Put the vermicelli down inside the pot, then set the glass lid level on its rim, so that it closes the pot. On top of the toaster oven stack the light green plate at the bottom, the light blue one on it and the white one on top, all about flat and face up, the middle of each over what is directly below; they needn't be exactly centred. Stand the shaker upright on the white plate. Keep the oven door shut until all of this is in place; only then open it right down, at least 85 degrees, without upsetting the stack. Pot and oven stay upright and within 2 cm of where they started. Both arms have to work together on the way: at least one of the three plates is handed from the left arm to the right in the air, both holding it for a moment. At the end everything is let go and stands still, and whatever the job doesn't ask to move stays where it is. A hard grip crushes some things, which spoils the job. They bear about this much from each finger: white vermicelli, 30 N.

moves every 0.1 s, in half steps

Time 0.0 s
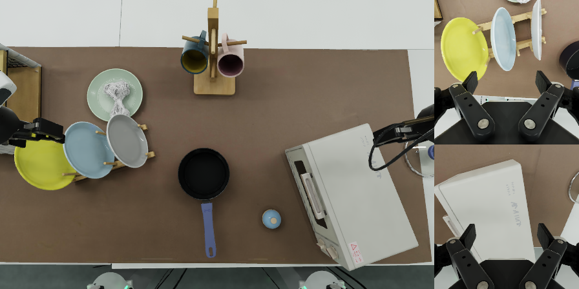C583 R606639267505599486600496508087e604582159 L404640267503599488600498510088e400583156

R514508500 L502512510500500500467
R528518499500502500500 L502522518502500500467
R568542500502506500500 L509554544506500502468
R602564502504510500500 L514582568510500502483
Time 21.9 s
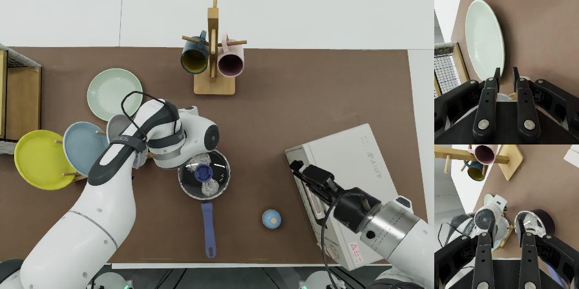C583 R547637253443562555545579458034e618585108 L438707303430562534557578474022e428608190

R492494488504496504500 L499494528502504512500
R490498490 L503492528504504510500
R490498490 L503494526504504510500
R492498490 L503494526504504510500
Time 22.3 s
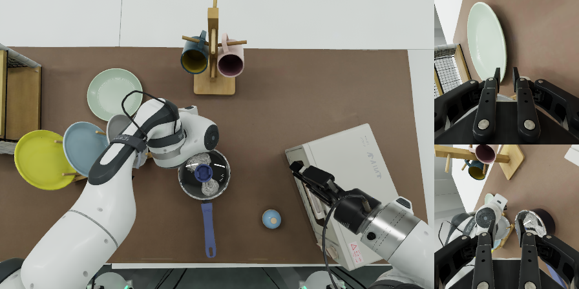C583 R547637252442561554545579458034e618586108 L437706304429561535555579473022e428608191

R494496492 L502498520502502508500
R496496494 L502500514502500506500
R498496494 L502502510
R500496496 L500502504
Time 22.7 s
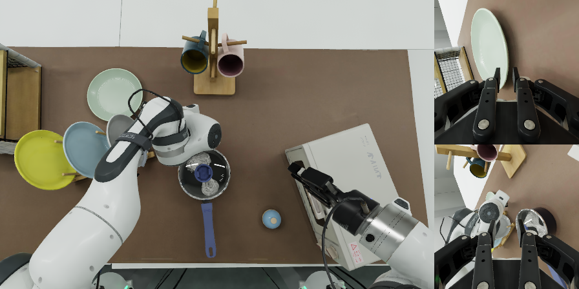C583 R546637251441560555544580460034e619586107 L438707306428559536552581474022e430610192

L500500502
hold
L498496498
L498496496
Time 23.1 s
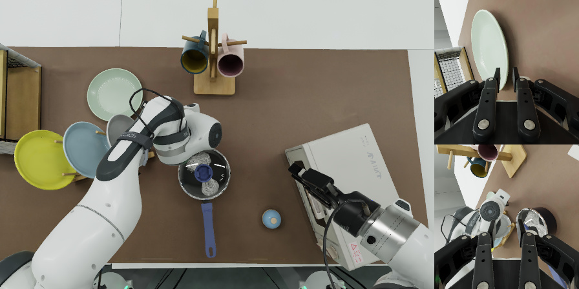C583 R546637251441560555544580460034e619586107 L438707307427558536552581474022e430611193

L498498496
L498498496
L498498496
L498498496
L498498496
L488506500
L476514507
L462526513
L454538519
L456544521
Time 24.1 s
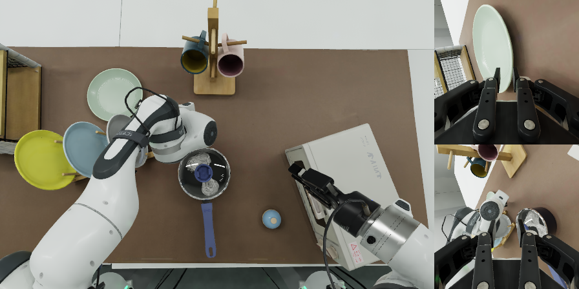C583 R546637251441560555544580460034e619586107 L433708308426557535551582475022e429611193

L463546523
L476540519
L486534516
L496526512
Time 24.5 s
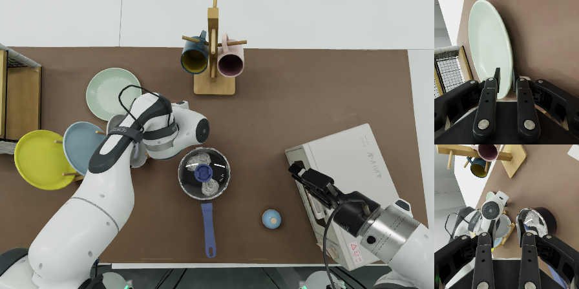C583 R546637251441560555544580460034e619586107 L428711310426557535551582474022e428612195

L500520510
L502516508
L502516508
L502516508
L502516508
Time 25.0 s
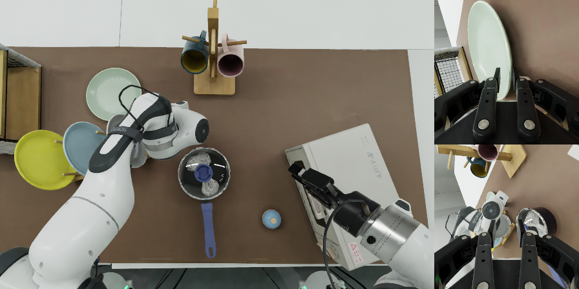C583 R546637251441560555544580460034e619586107 L428712310427558536551582474022e428613195

L502514506502502496478
L502510502500500498478
L502506500500500498479
L504502500502500498493
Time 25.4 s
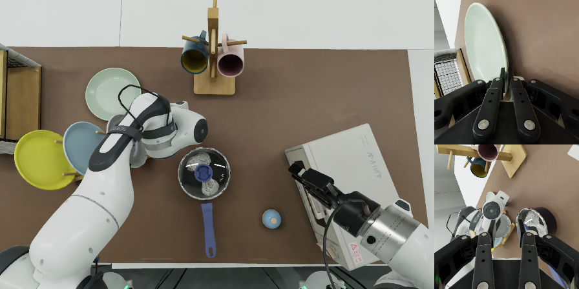C583 R546637251441560555544580460034e619586107 L428713311427558536552581473007e427613196

L504494502502500498493
L504488506502500498493
L502470514
L500452522
L501428528
L501410528
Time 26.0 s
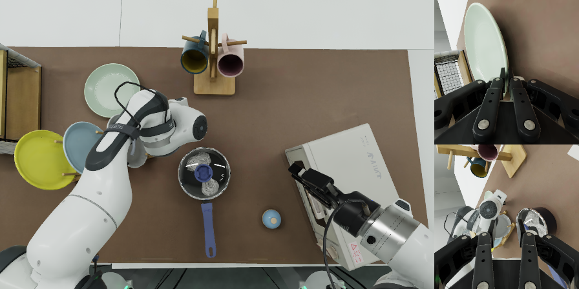C583 R546637251441560555544580460034e619586107 L428710314428558538553581475007e427613195

L504388516
L506372500494502502493
L522356480494508502493
L535348463492514500493
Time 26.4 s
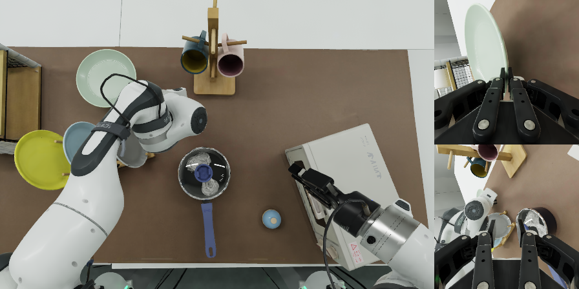C583 R546637251441560555544580460034e619586107 L430694318429557541551582475007e425609192

L553344441492524500493
L564342419492532500493
L572350398492542502493
L577356386494550502493
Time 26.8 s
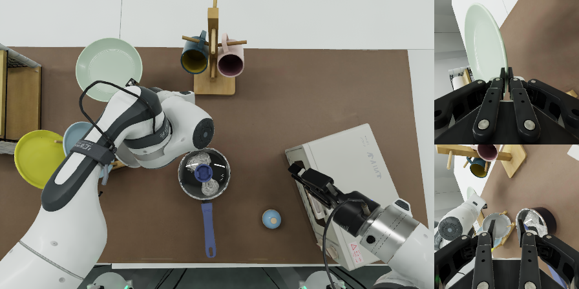C583 R546637251441560555544580460034e619586107 L441673313437558551547581466007e422598181

L579370376494558504493
L577382370496562504493
L575400364498566506493
L573412362498568506493
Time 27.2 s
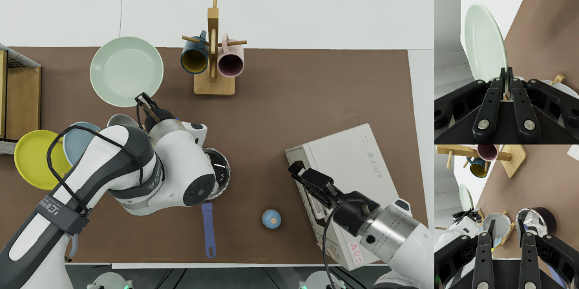C583 R546637251441560555544580460034e619586107 L456657298456559568535581452007e414586162

L573430360498570506493
L573442360500572506493
L573454364500572506493
L573464366502572506493
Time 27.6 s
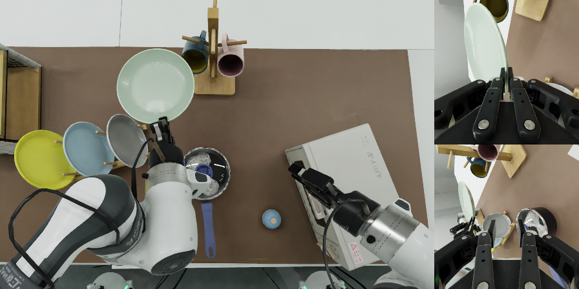C583 R546637251441560555544580460034e619586107 L471650282484560579515580442007e406581145

L575472376502570506493
L577478384502568504493
L582482396504566504493
L586482406504564504493
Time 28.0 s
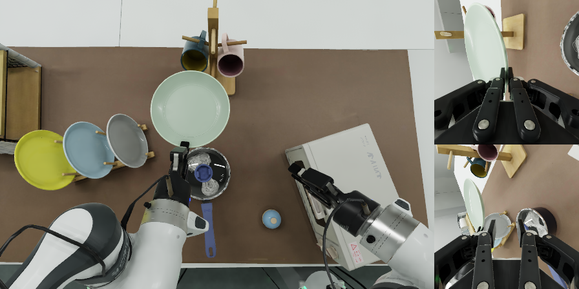C583 R546637251441560555544580460034e619586107 L486650266512560579494580441007e401581136

L596480420504560504493
L602476430504558504493
L607466446504548502493
L611462461502540500493
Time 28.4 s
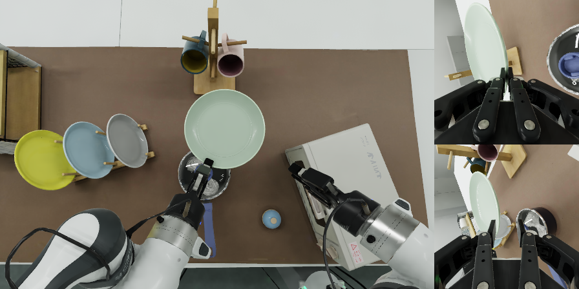C583 R546637251441560555544580460034e619586107 L501649256534559574476581446007e399581136

L594464480500528500493
L580466498500520500493
L554472509500512500493
L536476513500506500493
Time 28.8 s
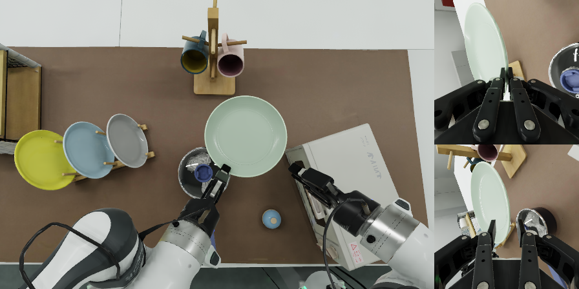C583 R546637251441560555544580460034e619586107 L510647253540559570471581449007e400581138

L522480512
L516480510
L514480508
L514478508
